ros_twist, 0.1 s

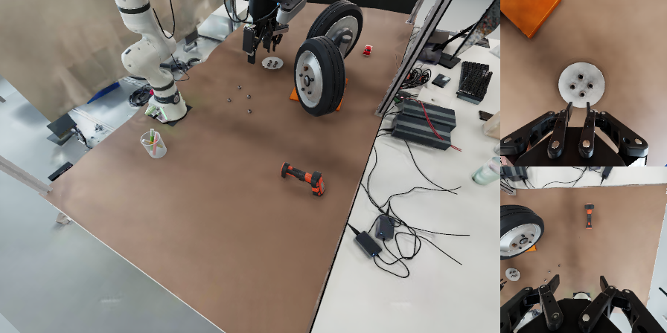R 545 -559 492, -8 -1 -100, -2 -100 1, 87. L 246 161 87, -1 1 -100, -59 -80 0, 33. Camera 853 -1130 863, -29 48 -83, 87 50 -2

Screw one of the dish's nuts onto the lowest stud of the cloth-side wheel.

right_twist: {linear: {x: 0.000, y: 0.000, z: 0.000}, angular: {x: 0.00, y: 0.00, z: 0.00}}
right_gripper: {position: 0.088}
left_twist: {linear: {x: 0.002, y: 0.000, z: -0.022}, angular: {x: 0.01, y: 0.01, z: -0.12}}
left_gripper: {position: 0.034}
